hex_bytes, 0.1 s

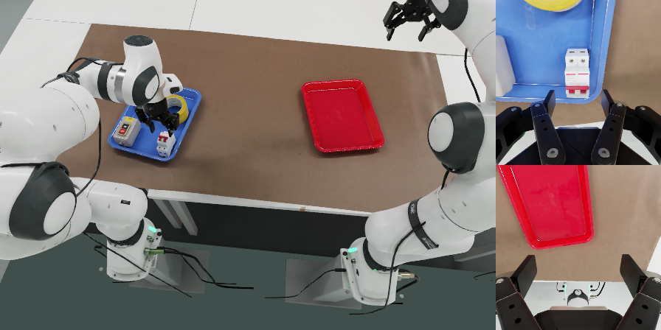R 464 611 722, 2 99 -10, 100 -3 -5, 88. L -279 876 568, -4 99 -15, 97 0 -25, 62. Camera 988, 2 89 45, 100 -2 0

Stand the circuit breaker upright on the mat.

8008008008008008000098147FD8728008008004A0
